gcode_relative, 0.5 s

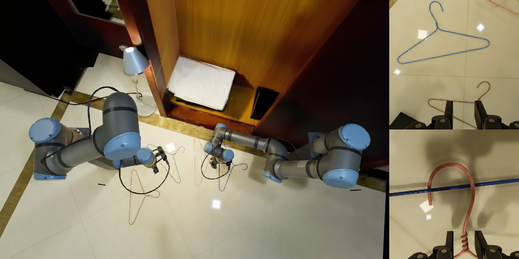R 38 -111 28, 3 28 -96, -99 10 0, 28. L -60 262 396, 0 0 -100, -85 -53 0, 28. Camera -280 11 1785, 31 1 -95, 2 -100 0

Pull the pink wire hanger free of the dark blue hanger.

T1 G91 G1 X0.0 Y0.0 Z0.0 A0.0 B0.0 C0.0 S28.0
T2 G91 G1 X-8.7 Y4.7 Z16.8 A0.3 B-0.1 C-0.8 S27.9
